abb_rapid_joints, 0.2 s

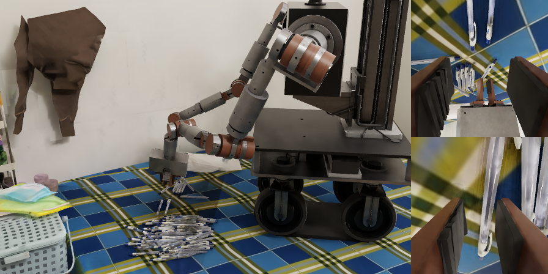R joints -63 90 102 -36 13 59 101, 523 -207 23, 7 25 -97, -96 28 0, 21. L joints -116 -100 142 -59 -20 53 -152, 479 -15 131, 16 -44 -88, 99 7 15, 38. Camera 79 1705 952, 13 -93 -34, -99 -14 0
T_ROB_R: MoveAbsJ [-62.5,90.1,102.2,-36.0,12.6,58.7,101.2], vmax, fine, tool0;
T_ROB_R: g_MoveTo 20.6;
T_ROB_L: MoveAbsJ [-115.7,-100.1,141.9,-58.7,-19.6,53.5,-151.5], vmax, fine, tool0;
T_ROB_L: g_MoveTo 37.8;

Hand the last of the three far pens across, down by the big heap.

T_ROB_R: MoveAbsJ [-62.6,90.1,102.1,-36.2,12.6,58.8,101.2], vmax, fine, tool0;
T_ROB_R: g_MoveTo 19.6;
T_ROB_L: MoveAbsJ [-115.7,-100.0,141.9,-58.7,-19.4,53.7,-151.6], vmax, fine, tool0;
T_ROB_L: g_MoveTo 38.5;
